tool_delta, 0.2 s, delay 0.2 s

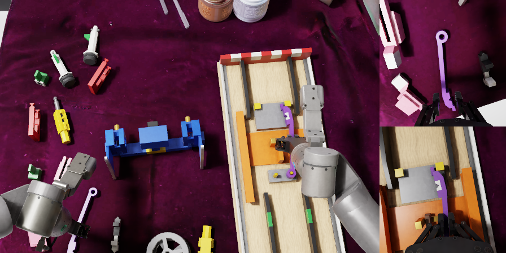R 229 1068 326, 2 86 50, 100 -1 -3, 8. L -241 1055 125, 0 100 0, 95 0 -31, 27. Camera 1113, 0 95 32, 100 0 0

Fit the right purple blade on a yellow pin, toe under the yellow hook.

R499506500496499508492 L500500500500500500501
